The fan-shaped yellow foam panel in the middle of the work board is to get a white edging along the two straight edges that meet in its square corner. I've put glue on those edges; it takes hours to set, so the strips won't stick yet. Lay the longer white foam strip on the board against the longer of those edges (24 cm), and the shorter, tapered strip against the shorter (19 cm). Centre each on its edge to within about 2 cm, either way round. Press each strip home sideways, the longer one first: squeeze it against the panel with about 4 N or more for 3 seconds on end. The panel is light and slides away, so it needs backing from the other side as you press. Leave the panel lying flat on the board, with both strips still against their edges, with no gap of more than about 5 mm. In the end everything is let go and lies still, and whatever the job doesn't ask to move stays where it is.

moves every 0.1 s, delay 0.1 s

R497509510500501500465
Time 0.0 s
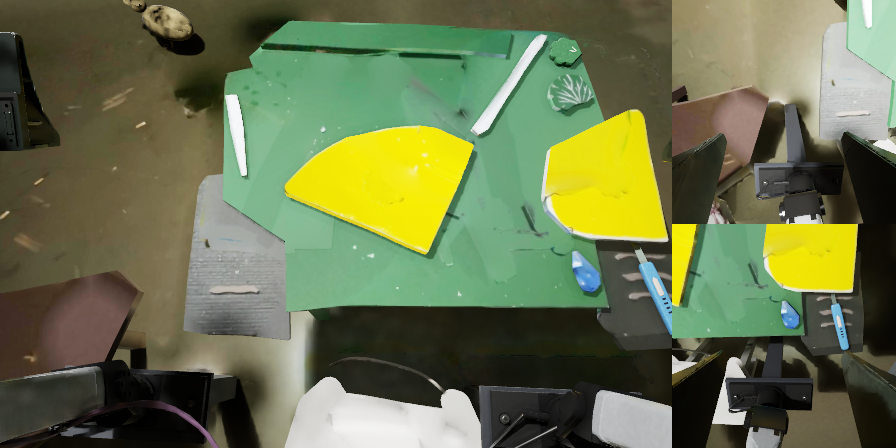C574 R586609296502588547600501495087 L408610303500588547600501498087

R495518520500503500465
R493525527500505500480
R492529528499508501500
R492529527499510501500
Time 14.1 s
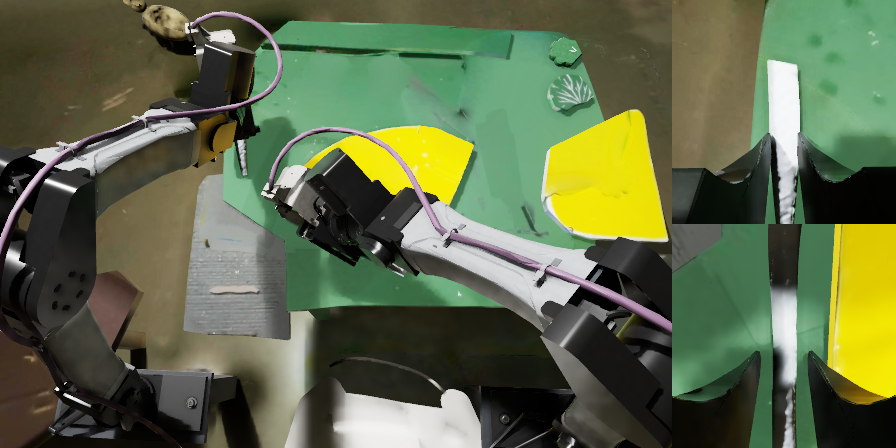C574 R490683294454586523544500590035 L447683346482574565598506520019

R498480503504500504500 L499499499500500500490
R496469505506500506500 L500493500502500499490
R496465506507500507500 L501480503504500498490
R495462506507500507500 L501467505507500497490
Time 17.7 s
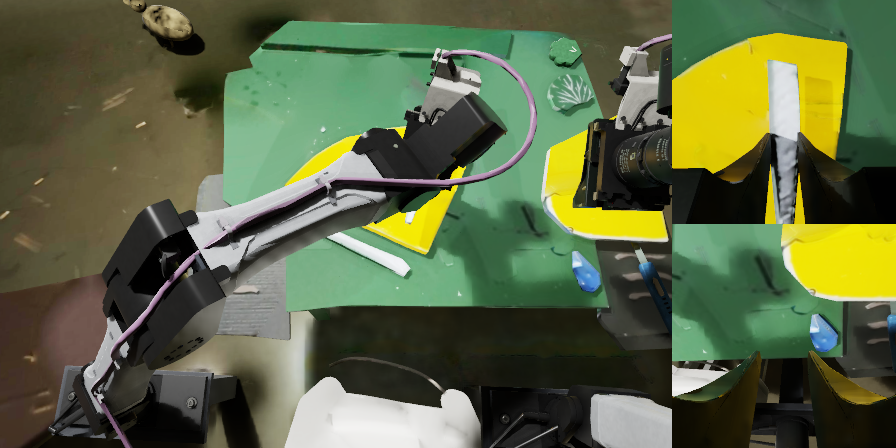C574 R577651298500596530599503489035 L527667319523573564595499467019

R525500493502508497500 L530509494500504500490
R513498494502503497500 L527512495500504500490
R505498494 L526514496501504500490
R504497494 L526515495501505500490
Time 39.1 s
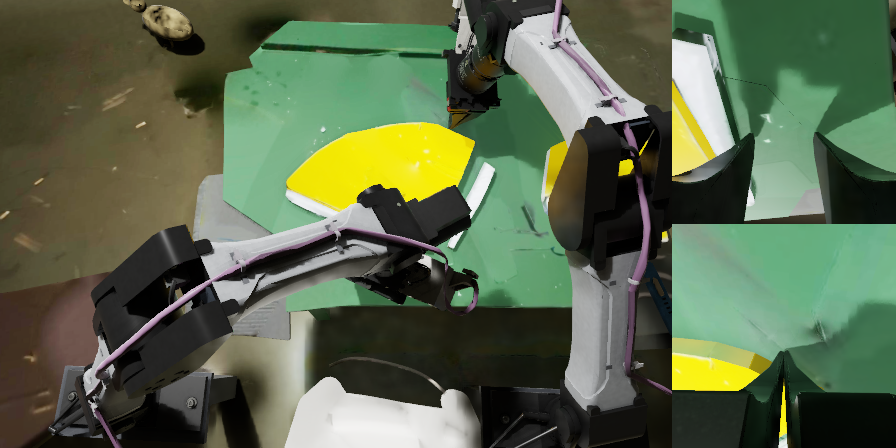C574 R539684345483597516598517503000 L499684286502600506458506409040

R511502516506502496500 L497498487500501499491
R514496523510502496500 L496493487501500498500
R513489523511502496500 L499480490503500495500
R514483517509502496500 L502468492504500493500
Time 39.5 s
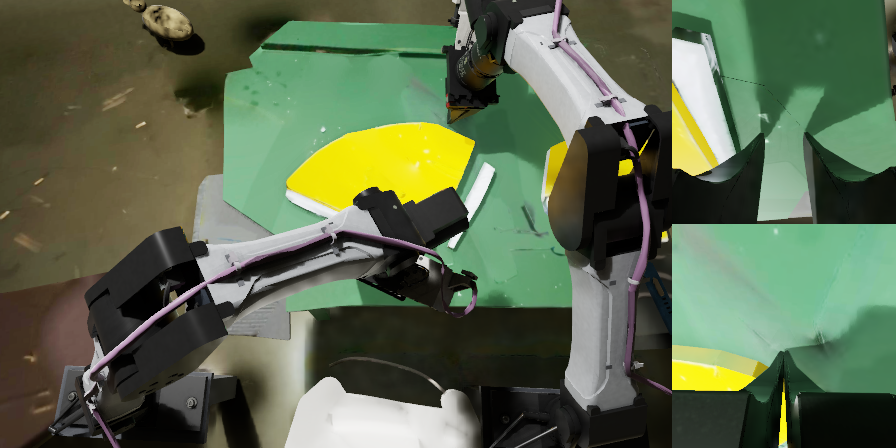C574 R538684348482596521598518503000 L498684285504600507458507410028

R513476514509502496500 L507455495506500489500
R514469516511502497500 L511445498507500485500
R513455516513502498500 L503449508505496488500
R511442515515502498500 L495459517501492491500
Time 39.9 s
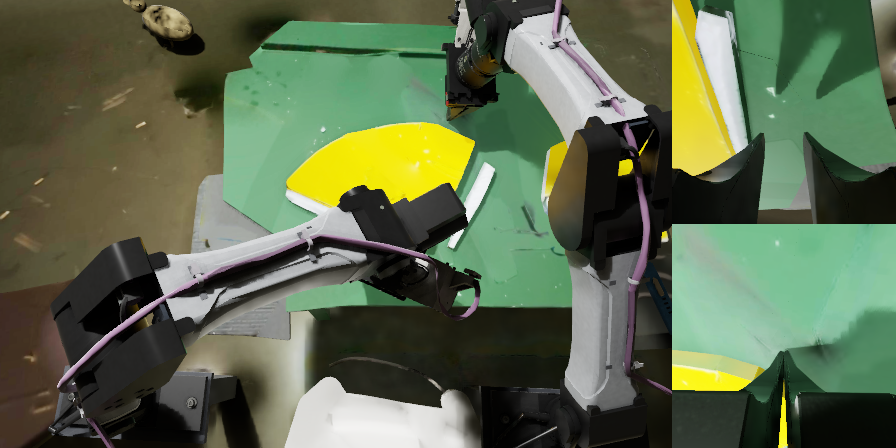C574 R538684349482596522598518504000 L499675285512599511459515410028

R511437501513503499500 L489471526498487494471
R512434489511504499500 L487473536497482493471
R512442479509505499514 L489478537496480492489
R512452474506506499508 L489486535494480493500
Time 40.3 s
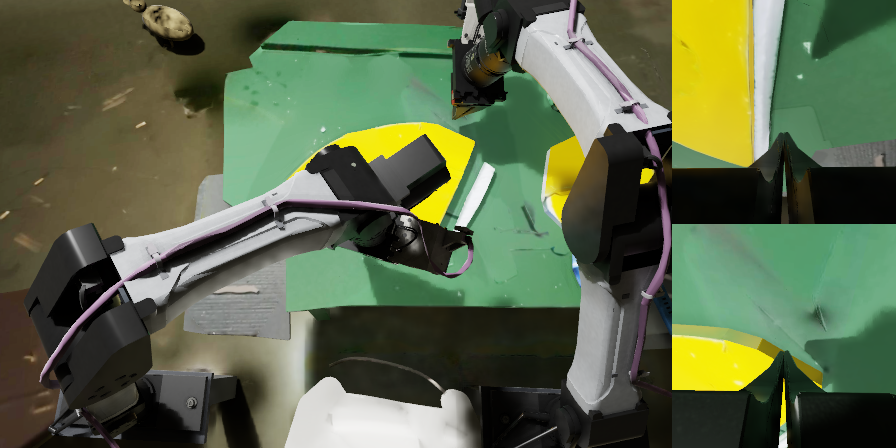C574 R540677344482595524598517503001 L495668294515598511472514405000

R511463470505507499505 L488495533492479495500
R509469470504507499500 L488499532492479496500
R508472470504507498500 L489499532492479496500
R508474472505507499500 L490497533493479495500
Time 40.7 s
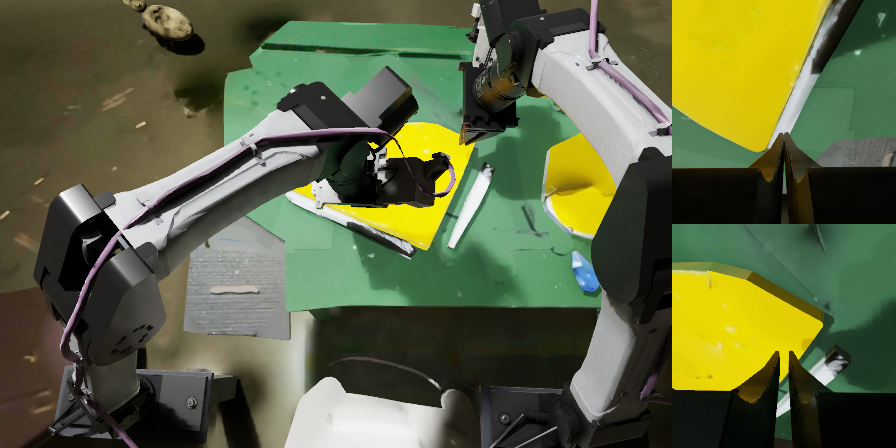C574 R541674330484597519599517498006 L489668307516599507494508400000

R508476472505508499500 L490498534493479495500
R509477472505508499500 L489499534493479496500
R508479473505508498500 L489503533493479496500
R508481474505508498500 L490505531493479496500
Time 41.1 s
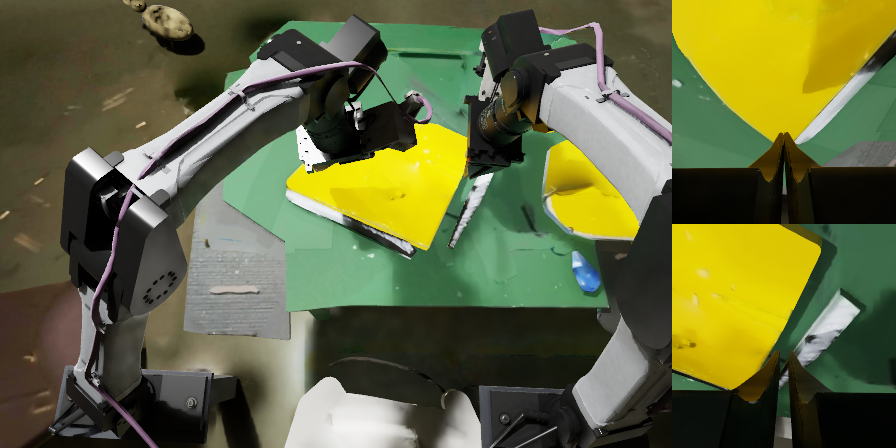C574 R543675316486598513598515492006 L484670319517599503516500401000

R507480487507506499500 L495502519495485497500
R507482490507506499500 L497502515496486497500
R506485492508505499500 L500501512496487497500
R506486490507505498500 L499501513496487497500
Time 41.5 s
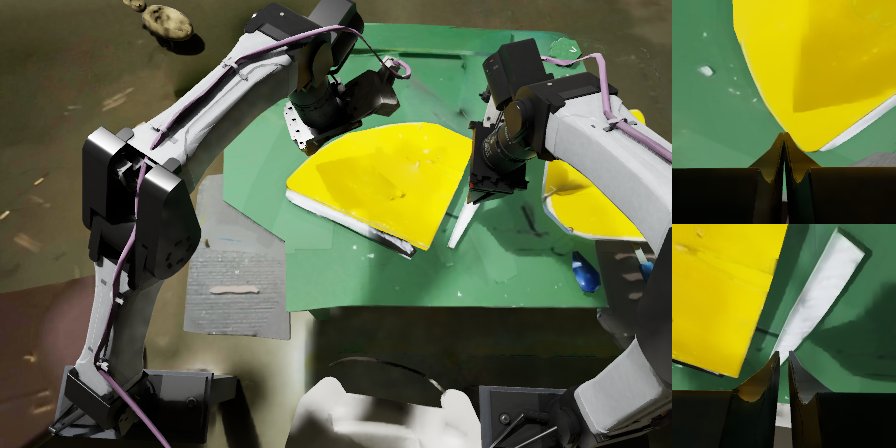C574 R543677306487599510598514487006 L481674327518598500532494406000

R506484496507505498500 L498501510496489498500
R506483500508505499500 L499497505498493499500
R506484502508504499500 L503494501499496498500
R506484502508504499500 L504492499
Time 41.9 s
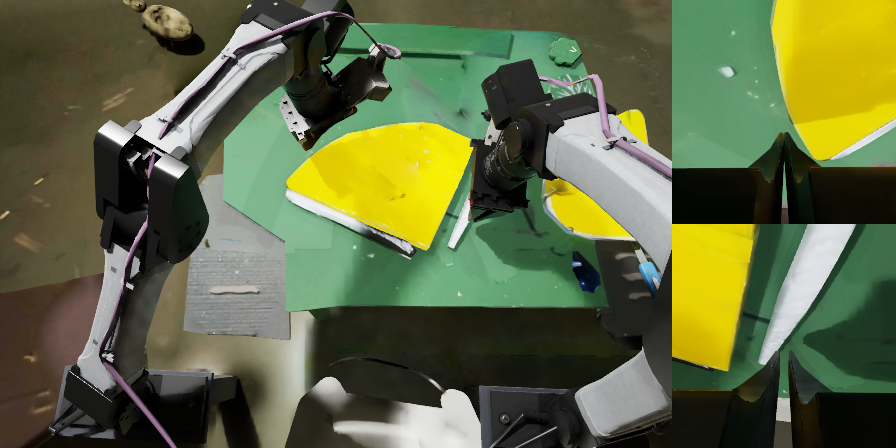C574 R544678301488599508598513484006 L479677330519598498541490409000

R505484504508503499500 L504492499
R505484505509503499500 L503492499
R504484505509503499500 L503493499
R505484505508503499500 L502494500
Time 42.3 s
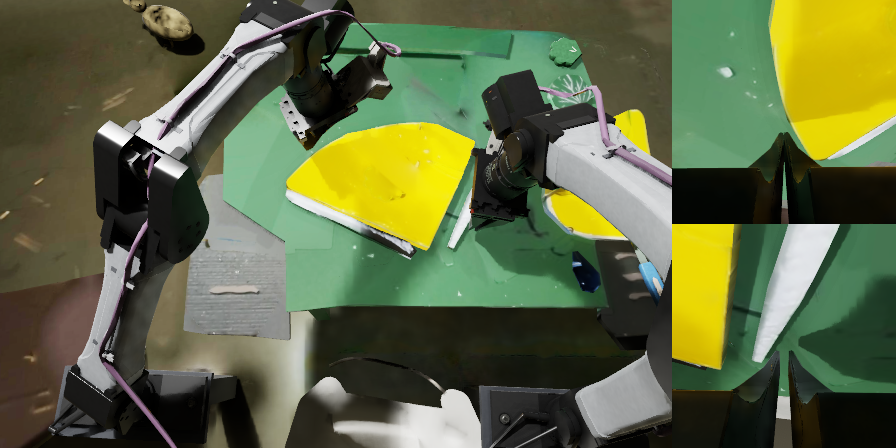C574 R544680298488599506598513483006 L480676330520598498541489410000

R505483507509503499500 L501495499
R505482510509503499500 L501496500
R504481511510503499500 L501496500
R504481512510502499500 L501496500
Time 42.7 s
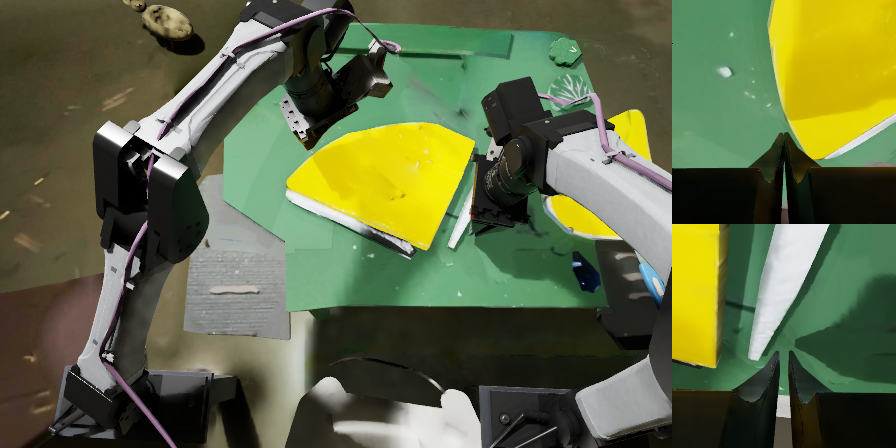C574 R544681296489599505598512482006 L480676330520598497542489410000

R504481512510502499500 L501497501
R504480513509502499500 L501497500
R505481513509502499500 L501498500
R504483512508501499500 L500498500
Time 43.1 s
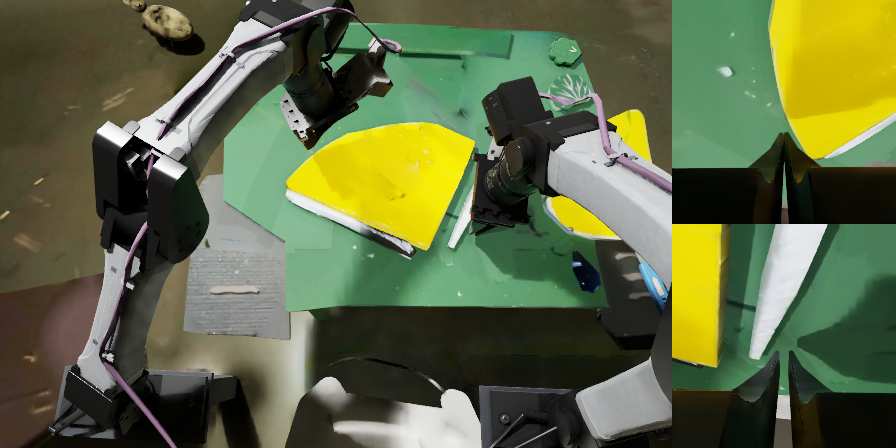C574 R544680296489599507597512481006 L480675330520598498543489410000

R503488509506501499500
R502493507504501500500
R501495506
R500497504
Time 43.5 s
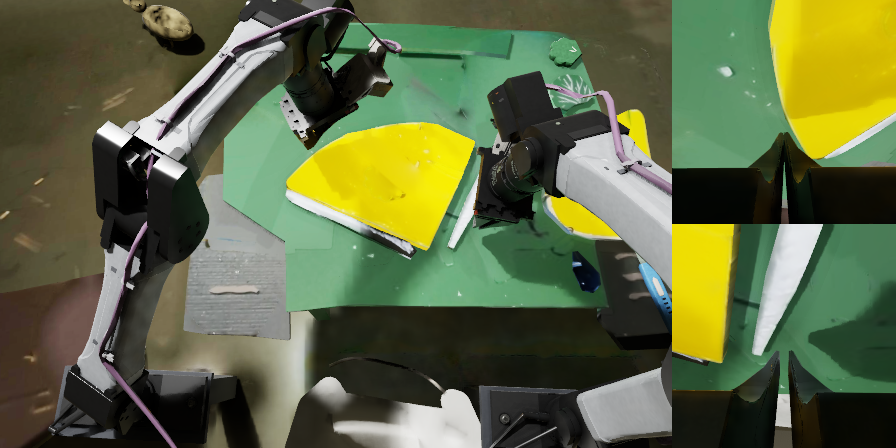C574 R545677298490599513598512482006 L480675330520598498543489410000

R499497503
R499497503
R499498503
R499498502
R500499501
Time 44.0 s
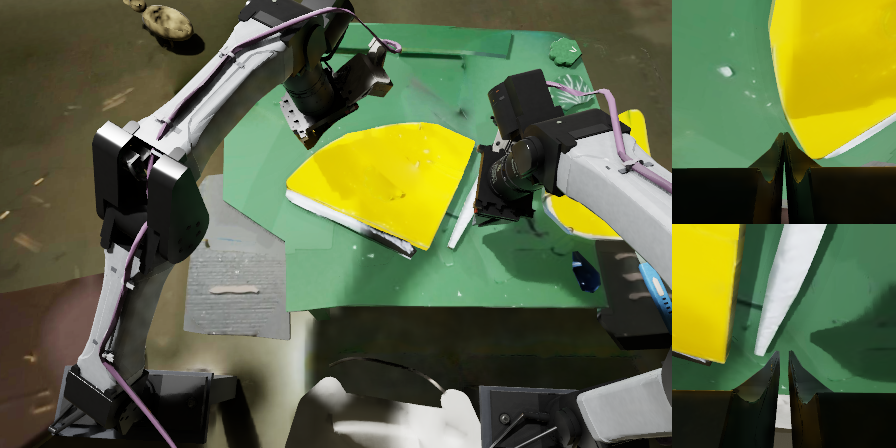C574 R545676299490599514597513482006 L480675330520598498543489410000

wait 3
R499507496498499499500 L494505498499499501500
R499515493495499499500 L488512497498498502500
R500520491493499498500 L487518496497498503500
R501526488490499498500 L489520497496498503500
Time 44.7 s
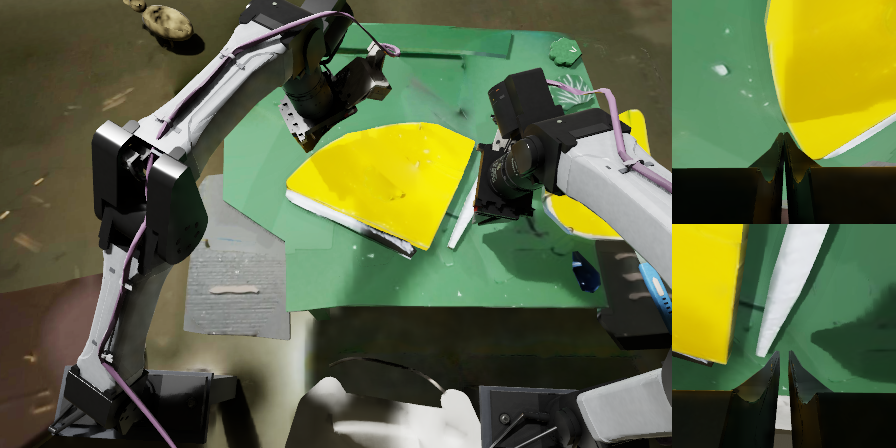C574 R545676299490598514597513482006 L479677329519598496543488410000

R502530486489499497500 L491518499497499503500
R502529486489499497500 L493520498497499503500
R502527486489499497500 L493523497496499504500
R502527485489499497500 L492526496495499504500
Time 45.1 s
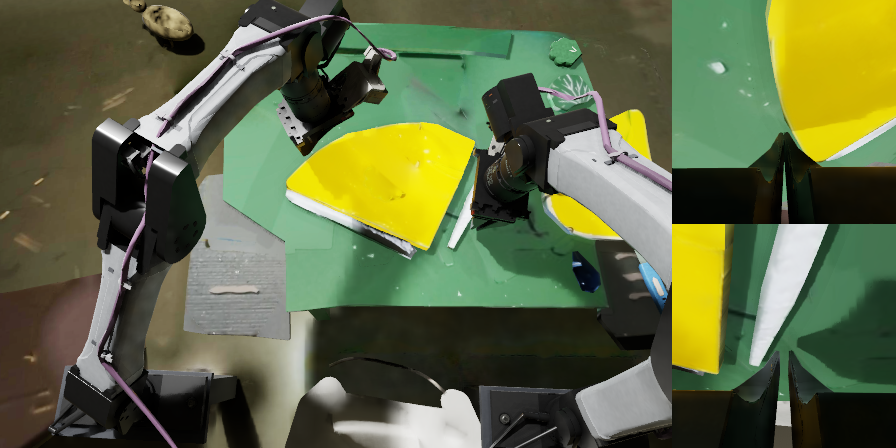C574 R545681298491599509598510481006 L478678328519598495543487411000

R502526485490499498500 L492528496494499504500
R502524486490499498500 L491532495494499505500
R500520487491499498509 L492531495494499505500
R497518488492499498509 L492529496494499504500
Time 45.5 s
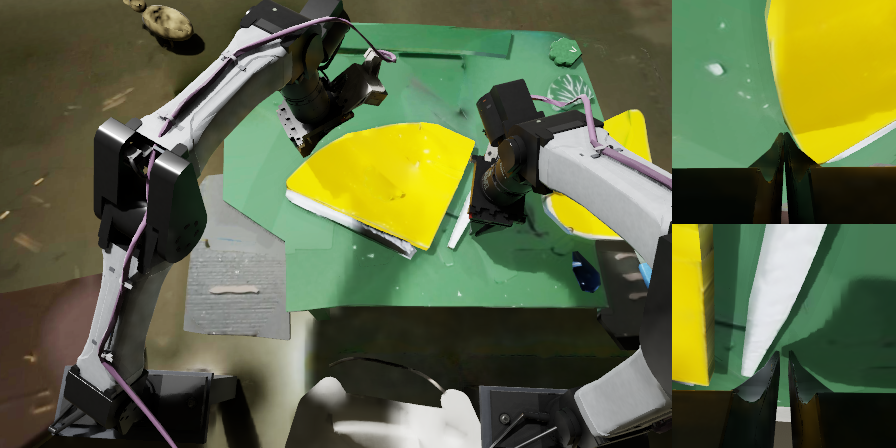C574 R545684297492600504598508481007 L478679328518598494543487411000

R496514490494499498514 L494527495495499504500
R495514490494499498509 L495526495495499503500
R494514490494499498514 L496526494495500502500
R494514491494499498510 L498526493494500502500
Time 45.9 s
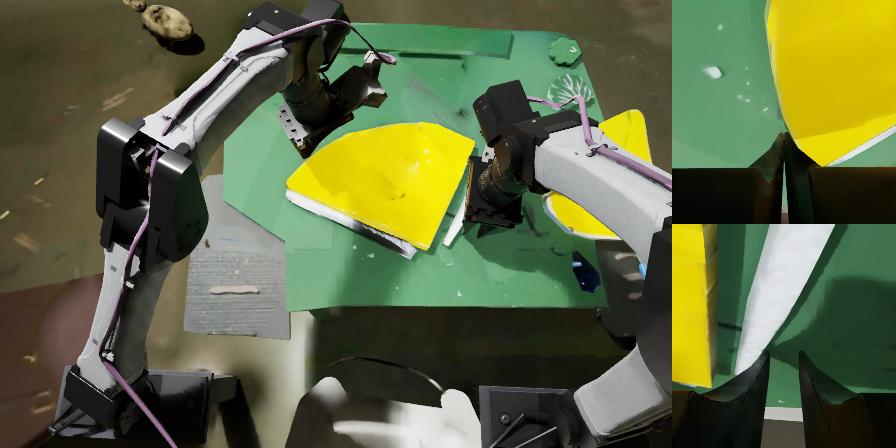C574 R544685297492600503598509480024 L478680328518598494544486411000

R493514491493499498514 L497525493494500502500
R494515491493500498509 L497524494495500502500
R496515491494500498506 L497524494495500503500
R498515490494499498500 L497524494495500503500
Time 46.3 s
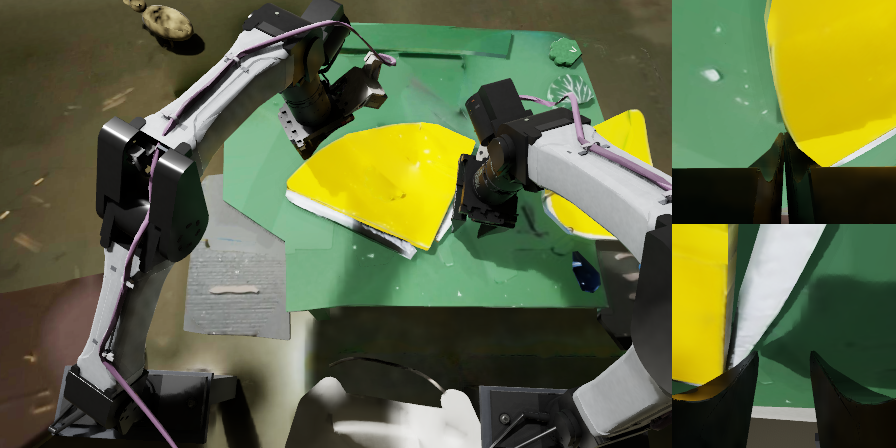C574 R542684297492600503598509480039 L478681328518598493543486411000

R498515490494499498500 L497524494495500503500
R498515490494499498500 L497524494495500503500
R498515490494499498500 L497521495495500502500
R498515490494499498500 L498514496497500501500
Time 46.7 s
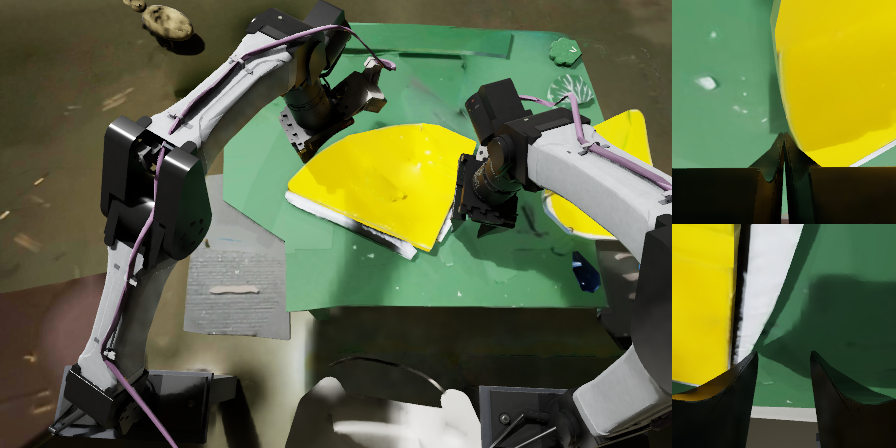C574 R542684297492600503598508480039 L478684327517598492544485411000

R499515490494499498500 L498510497
R499515490494499498500 L498511496
R499514490494499498500 L498511496
R499514490494499499500 L498511496
R499514490494499499500 L498510496
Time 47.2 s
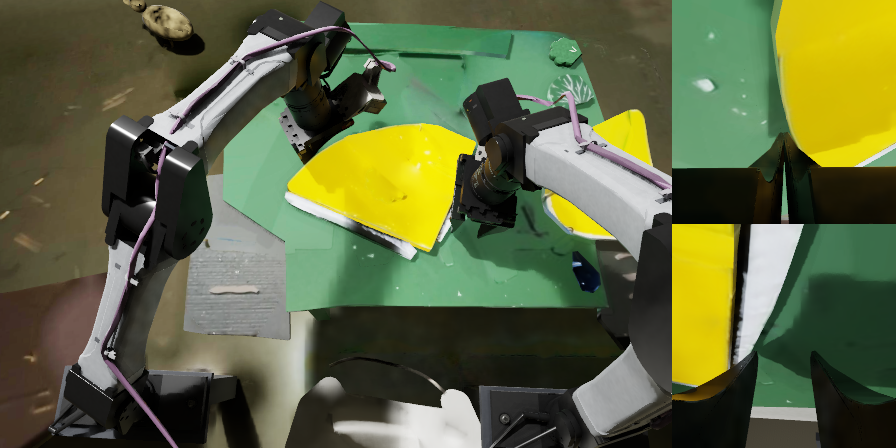C574 R542685297493600502598508480040 L478684327517598491544484411000

R499514490494499499500 L498511496
R499514490494499499500 L498511496
R499514490495499499500 L498511496
R499514490495499499500 L498511496
R499515490494499498500 L498511496497500501500
R496514493496499499506 L498511496
R494513495497500500506 L498511496
R493513497497500501500 L498510497
R493513498498500501500 L498511496
R492513498498500500508 L498510497
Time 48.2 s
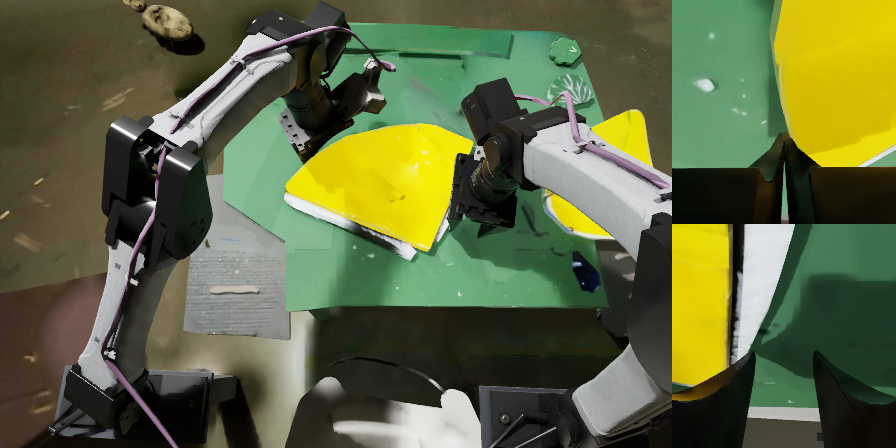C574 R542684297493600503598507480044 L478684327517598491544484411000

R491513498498499500507 L498510497
R491513498498499500511 L498510496
R491513498497500500508 L500510496
R490513498497500500512 L500510495
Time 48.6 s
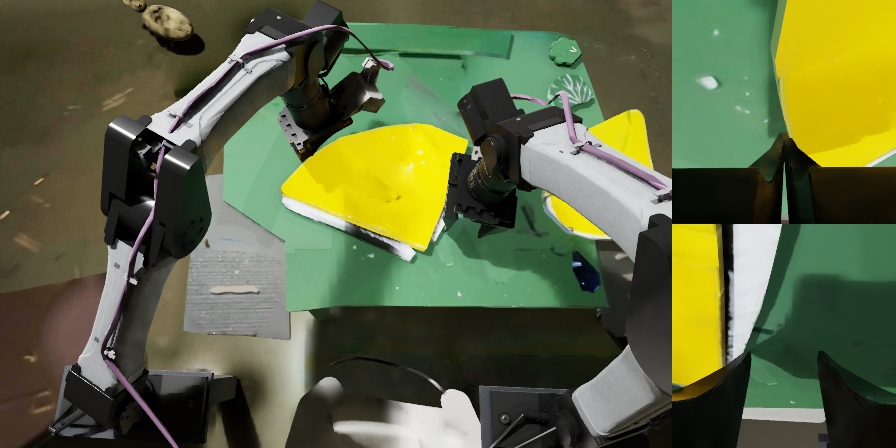C574 R541684297494600503598507480052 L477684327517598491544484412000

R490513498497500500509 L500510495
R491513498497500500506 L500510495
R492513498497500501500 L501510494
R492513498497500501500 L501510494
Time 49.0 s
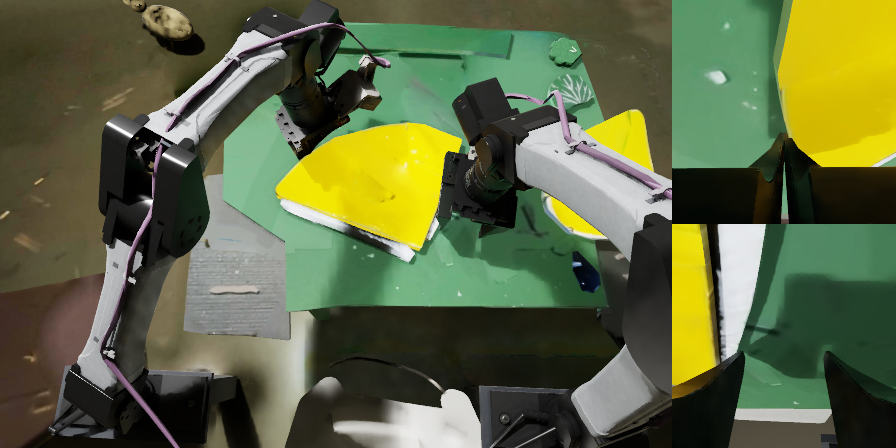C574 R540684298495600503598506480060 L476684328517598492545485412000

R493513498497500501500 L501510494
R493513498497500501500 L501510494
R493513498497500501500 L501510494
R493513498497499501500 L501510494
R493513498497499501500 L501510494
R493513498497499501500 L501510494
R493513497497499501500 L501510494
R493513498497499501500 L501510494
R493513498497499501500 L501510494
R493513497497499501500 L501510494
R493513498497499501500 L501510494
R493513498497499501500 L501510494
R493513497497499501500 L501510494
R493513497497499502500 L501510494
R493513498497499502500 L501510494
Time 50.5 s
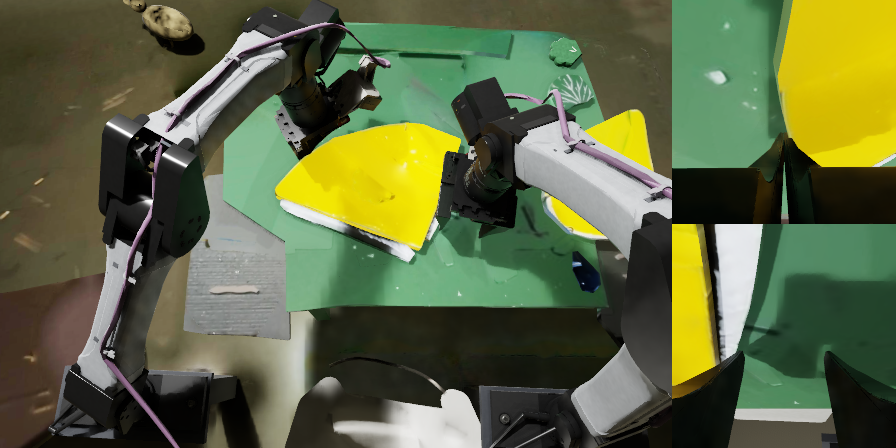C574 R540684298495600503598506480060 L476684328517598492545485412000

R493513497497500501500 L501510494
R493513497497499501500 L501510494
R493513497497499501500 L501510494
R493513498497499502500 L501510494
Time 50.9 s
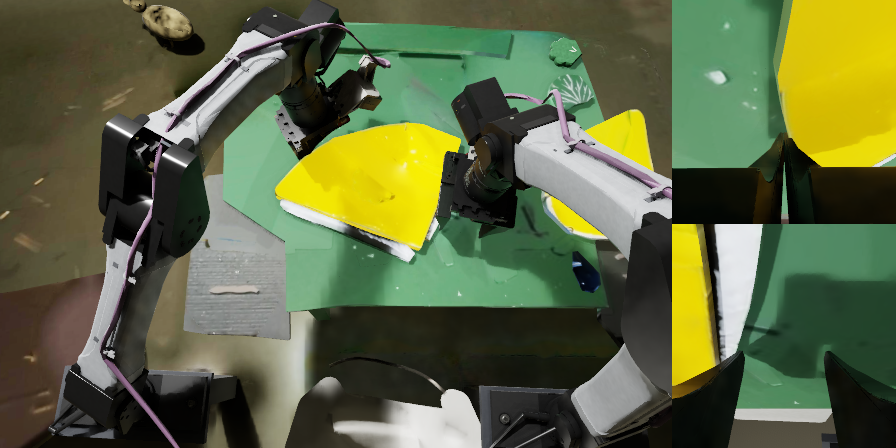C574 R540684298495600503598506480060 L476684328517598492545485412000

R493513498497499502500 L501510494
R493513497497499501500 L501510494
R493513497497499501500 L501510494
R493513498497500502500 L501510494
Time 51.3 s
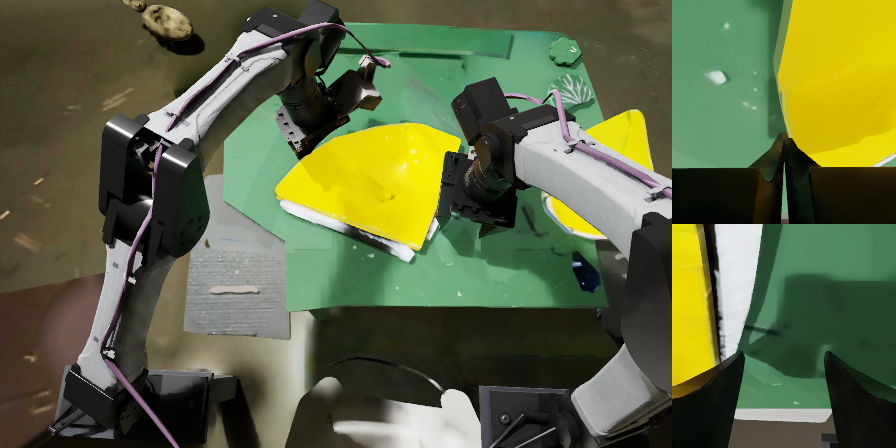C574 R540684298495600503598506480060 L476684328517598492545485412000

R493513497497499502500 L501510494
R493513497497499502500 L501510494
R493513497497499502500 L501510494
R493513497497499502500 L501510494
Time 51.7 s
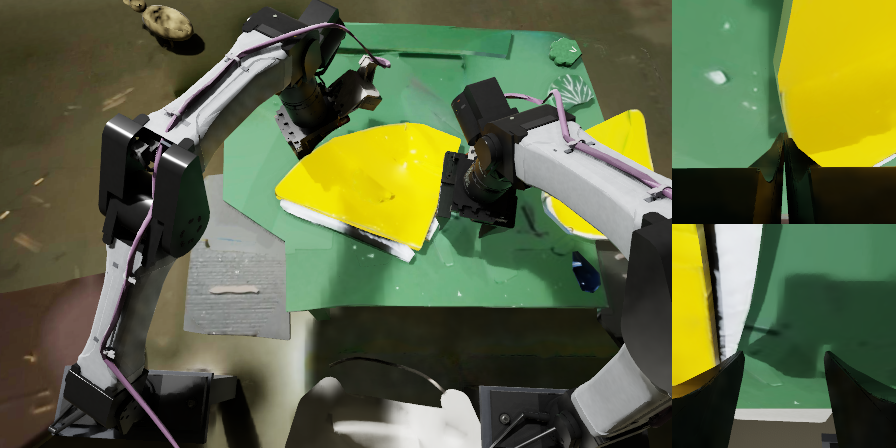C574 R540684298495600503598506480060 L476684328517598492545485412000

R493513497497499501500 L501510494
R493513497497499502500 L501510494
R493513497497499502500 L501510494
R493513497497499502500 L501510494
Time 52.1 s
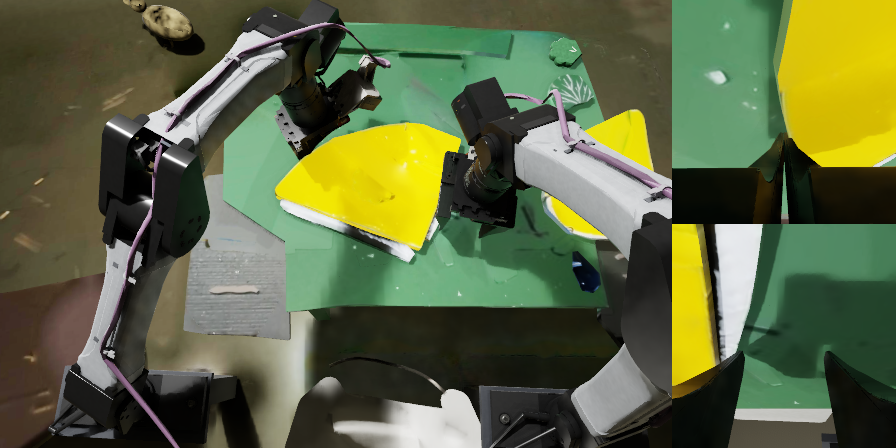C574 R540684298495600503598506480060 L476684328517598492545485412000

R493513497497499502500 L501510494
R493513497497499501500 L501510494
R493513497497499501500 L501510494
R493513498497499502500 L501510494
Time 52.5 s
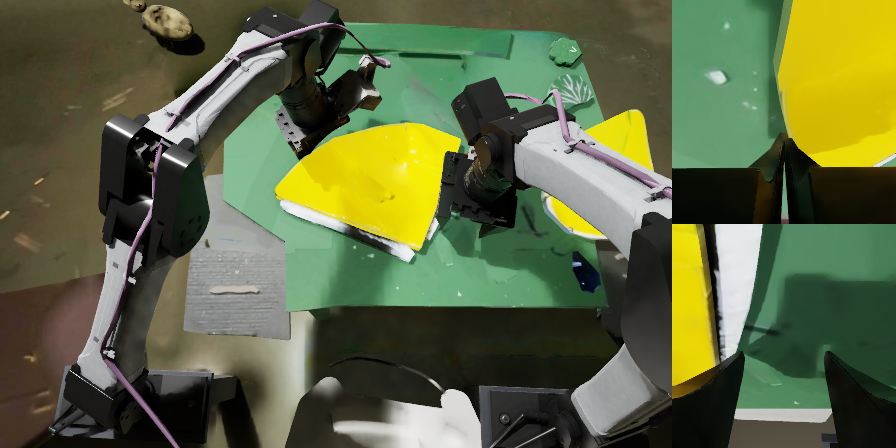C574 R540684298495600503598506480061 L476684328517598492545485412000

R493513497497499502500 L501510494
R493513497497499502500 L501510494
R493513497497499501500 L501510494
R493513497497499502500 L501510494
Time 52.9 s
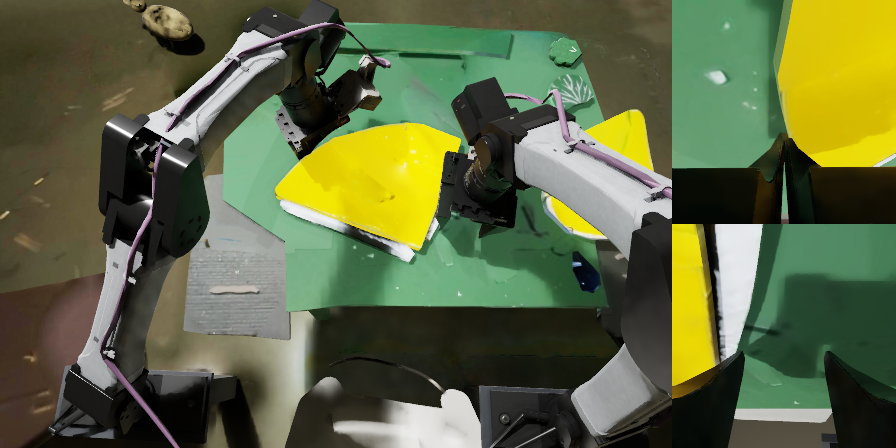C574 R540684298495600503598506480061 L476684328517598492545485412000

R492513498498500501509 L501510494
R490513499498500501509 L501510494
R490513498498500501507 L501510494
R489513498 L502510494497501501500
R489513498498500502500 L502510494497501501500
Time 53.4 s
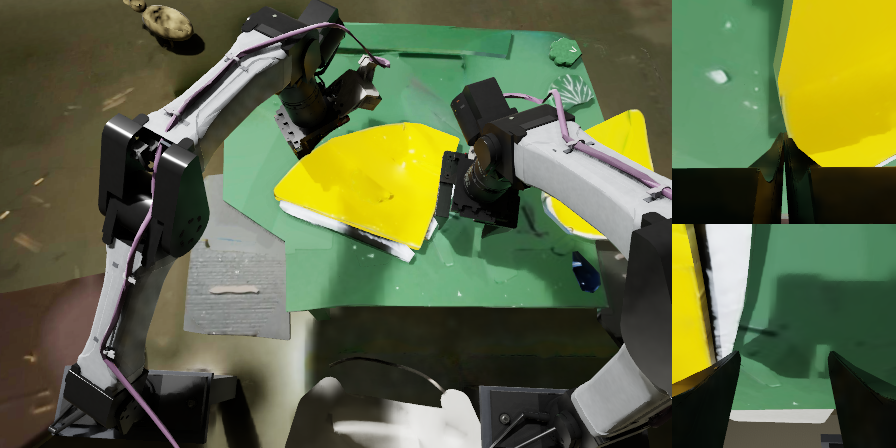C574 R541685298496600503598504480066 L476684328517598492545485412000

R489513498498500502500 L502510494
R489513498498500502500 L502510494
R489513498498499503500 L502510494497501501500
R489513498498499503500 L502510494497501501500
R489513498498499503500 L502510494
R489513498498499503500 L502510494
R489513498498499503500 L502510494
R489513498498499503500 L502510494
R489513498498499503500 L502510494
R489513498498499503500 L502510494497501501500
R489513498498499503500 L502510494
R489513498498499503500 L502510494
R489513498498499503500 L502510494
R489513498498499503500 L502510494
R489513498498499503500 L502510494
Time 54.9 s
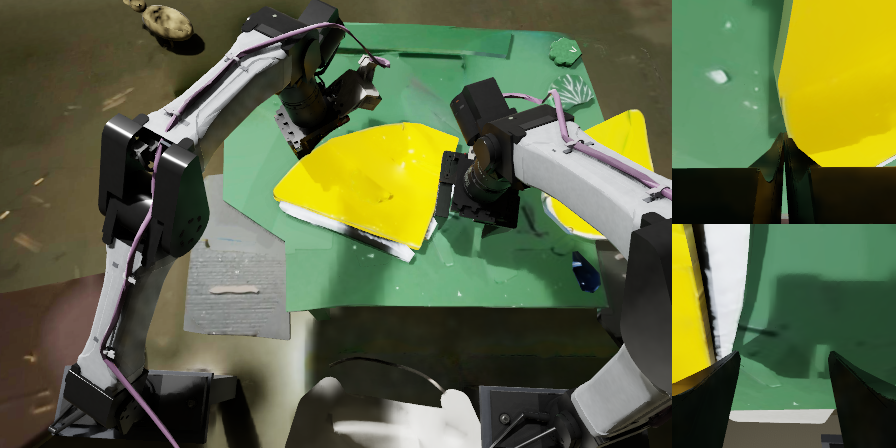C574 R541685298496600503598504480067 L476684328517598492545485412000

R489513498498499503500 L502510494
R489513498498499503500 L502510494
R489513498498499503500 L502510494
R489513498498499503500 L502510494
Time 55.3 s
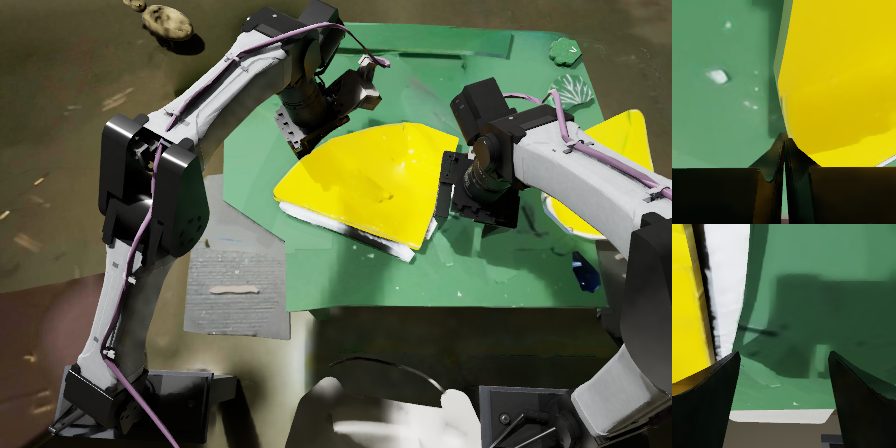C574 R541685298496600503598504480067 L476684328517598492545485412000

R489513498498499503500 L502510494
R489513498498499503500 L502510494
R489513498498499503500 L502510494
R489513498498499503500 L502510494
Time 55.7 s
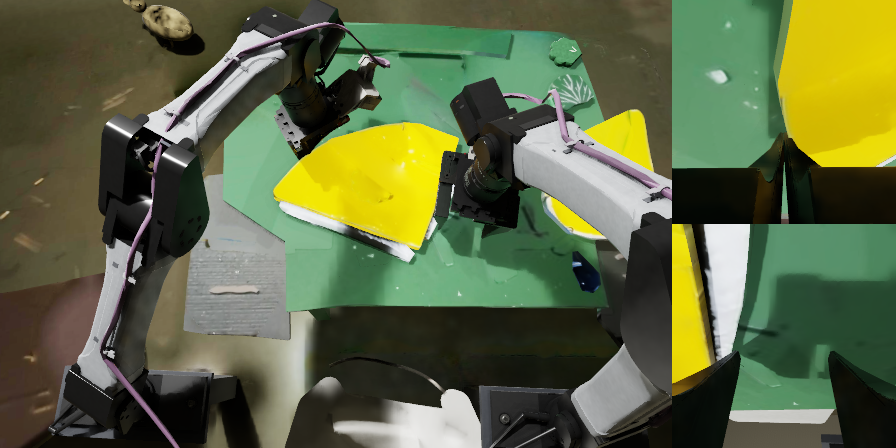C574 R541685298496600503598504480067 L476684328517598492545485412000

R489513498498499503500 L502510494497501501500
R489513498498499503500 L502510494
R489513498498499503500 L502510494
R489513498498499503500 L502510494
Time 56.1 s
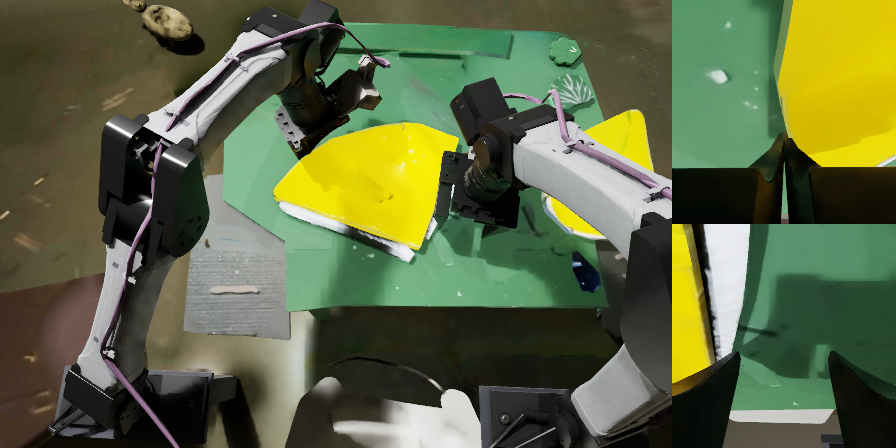C574 R541685298496600503598504480067 L476684328517598492545485412000

R489513498498499503500 L502510494
R489513498498499503500 L502510494
R489513498498499503500 L502510494
R489513498498499503500 L502510494
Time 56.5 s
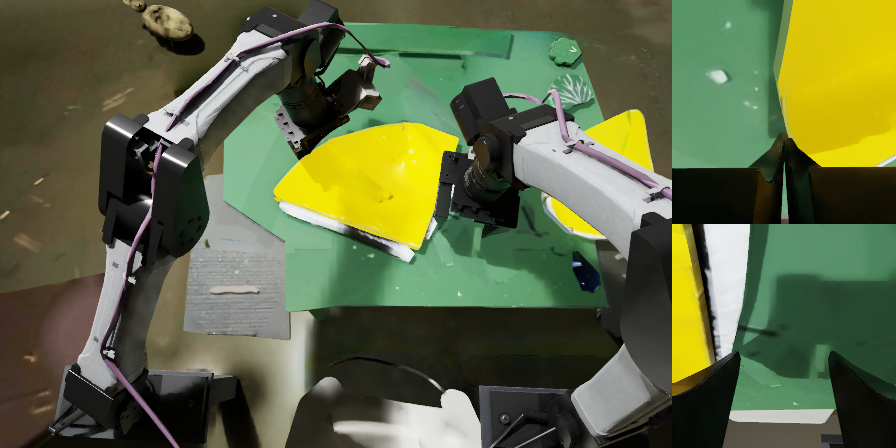C574 R541685298496600503598504480067 L476684328517598492545485412000

R489513498498499503500 L502510494
R489513498498499503500 L502510494
R489513498498499503500 L502510494
R489513498498499503500 L502510494
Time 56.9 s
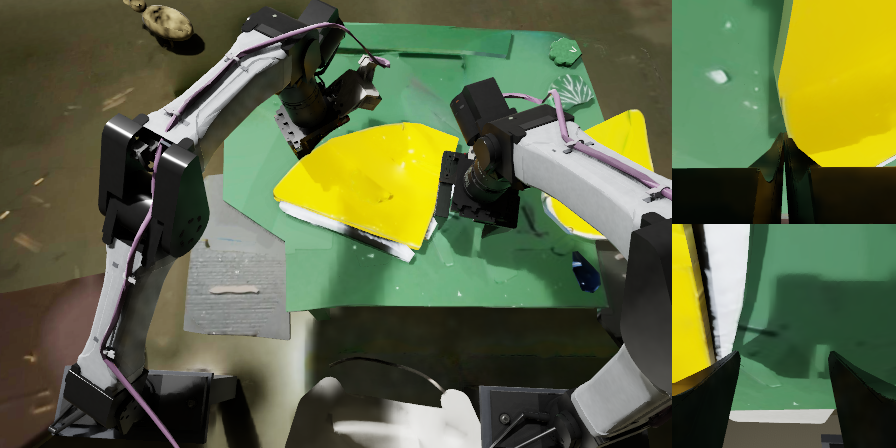C574 R541685298496600503598504480067 L476684328517598492545485412000

R489513498498499503500 L502510494
R496511496497500501500 L500510495
R503510495496500499500 L499509497498500502500
R505507495497500499486 L494507500500500503500
R508504494499500500486 L488505503501500505500
R509499494501499500491 L486501505502500505500
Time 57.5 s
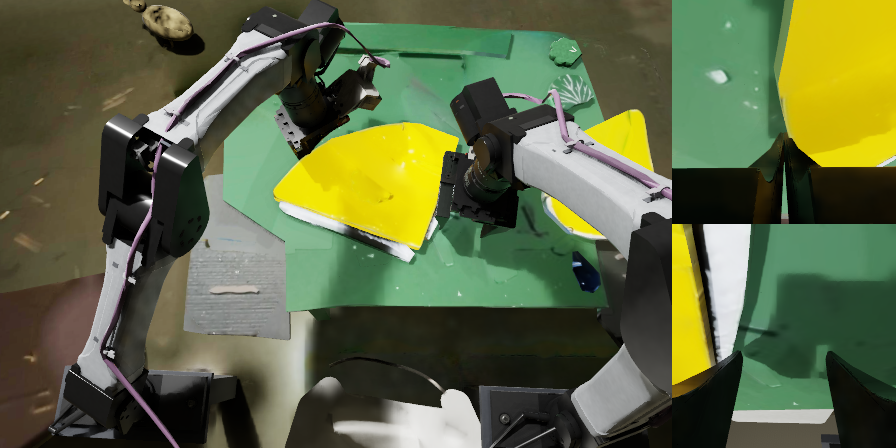C574 R541685298496600504598504480059 L476684328517598492545485412000

R510494493502499501500 L486497506504500506500
R508482497506499502500 L485493508505500506500
R504471502510498503500 L484489509506499506500
R501464504513498504500 L484478512509499505500
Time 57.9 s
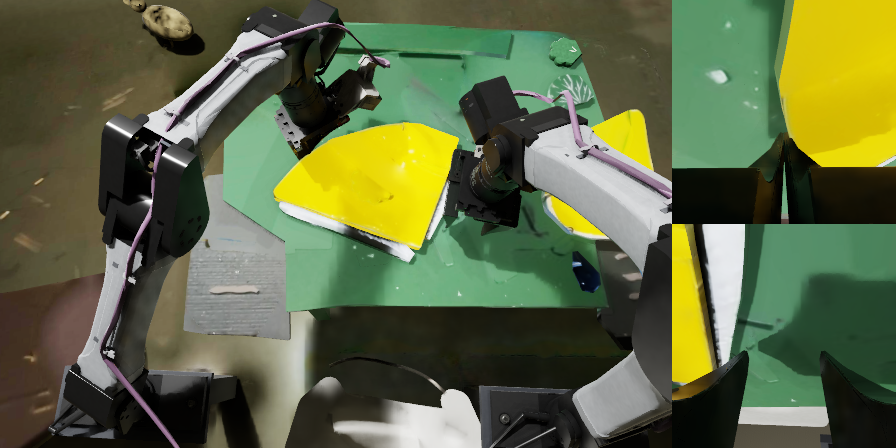C574 R542681299495599509597507479054 L476684328517598492545485412000

R501462503513498504500 L484467515511499504500
R506467499508498503500 L487454516514499501500
R511471495503498501500 L492440517516499498500
R521476493 L492432514515499497500
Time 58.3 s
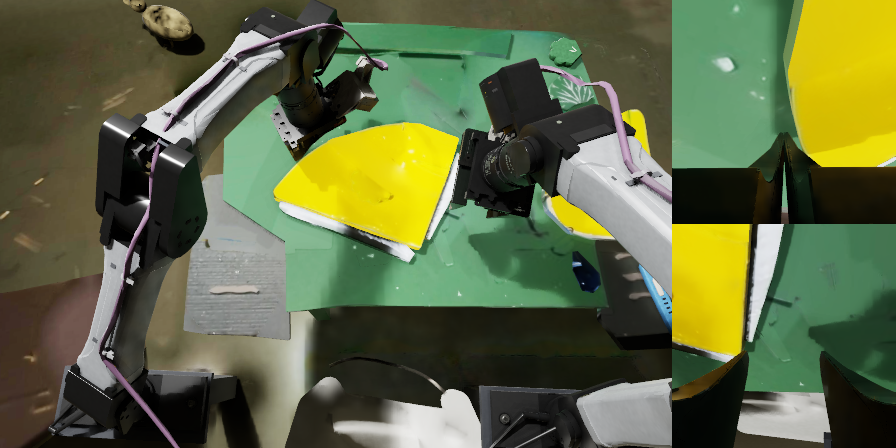C574 R542669301490597522597514480054 L474683329514599494546488412000

R526475496 L490428512514499497500
R530475496502497501533 L480434507512499498500
R530477496502496501533 L474439506512499497500
R519484497502496501520 L477447505511499498500
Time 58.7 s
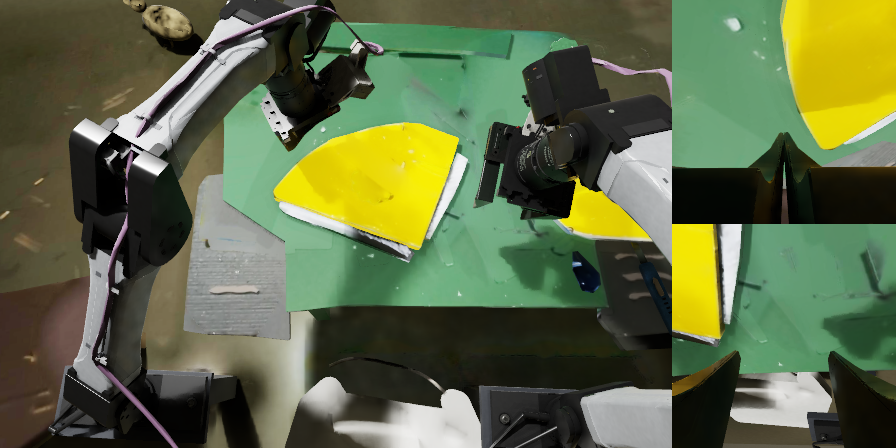C574 R551662300492597521597513478076 L471673329515599498545491411000

R515487497502495501500 L476453502509500499540
R514488495501495501500 L478460498508500499540
R515488496501496501500 L477463496507500500540
R511489497501496501500 L480462499508500499540
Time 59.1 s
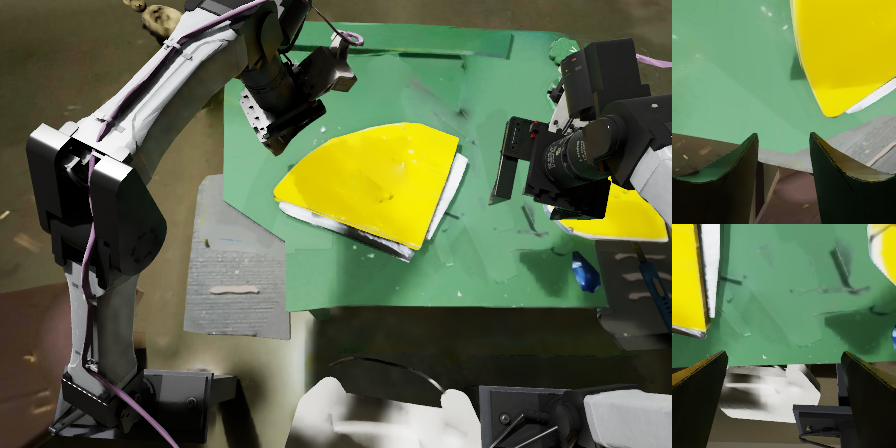C574 R557659299492597521597513479086 L466667327516599499546492411041

R505491498501496501500 L483461502509500499540
R502494498501497501500 L485463501509500499522
R501495498501497501500 L485465501508500499506
R500495498 L485466501508499499500
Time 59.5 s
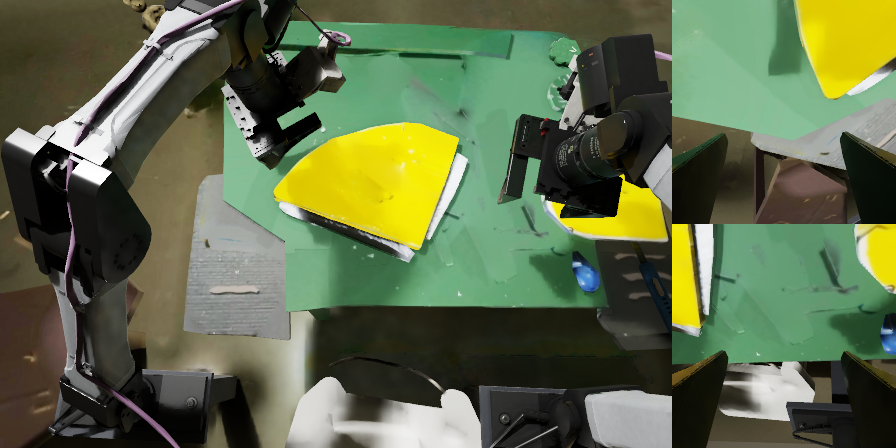C574 R559658299491597521597513480086 L462665326516599500545493411085

R500495498 L485466501508499499500
R500495498 L485465500508499499500
R500496498 L487465501508499499500
R500497499 L490467502508500499500
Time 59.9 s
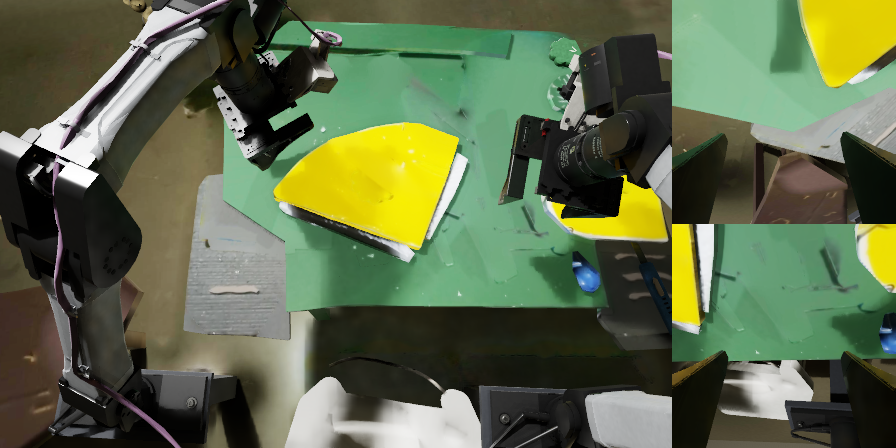C574 R559657299491597522597514481086 L460663325516599500546493411085

L491469502508500499500
L492471502507500499500
L493470503508499499500
L493470503508499499500
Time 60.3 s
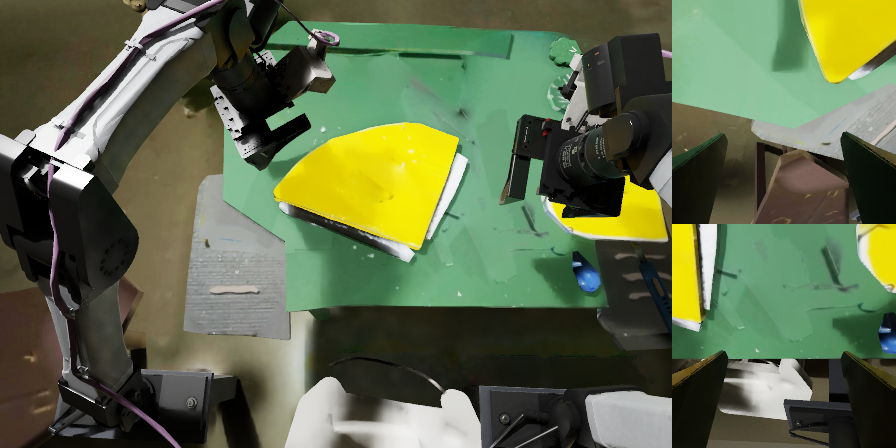C574 R559656298490597522597514482086 L459663325516599500545493411085

L494473504507499499500
L495480503505499499500
L498490503503500500500
L500496503
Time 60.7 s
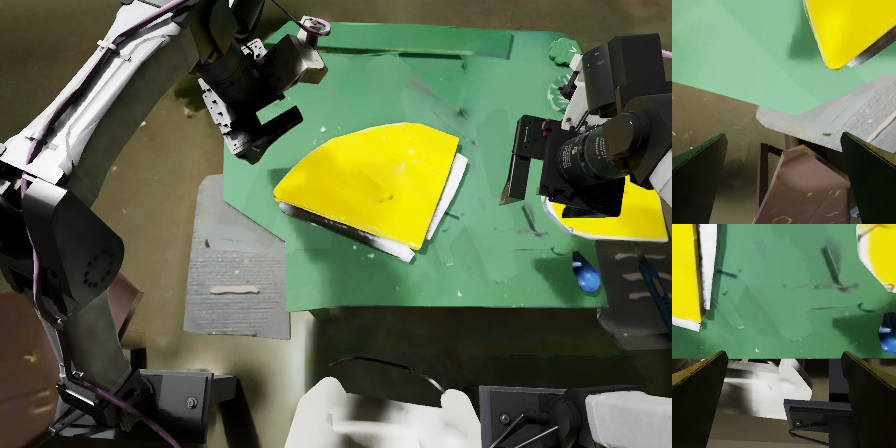C574 R559656298490597522597514482086 L457656325517598505546497411085

L501497503
L502497503
L502498502
hold
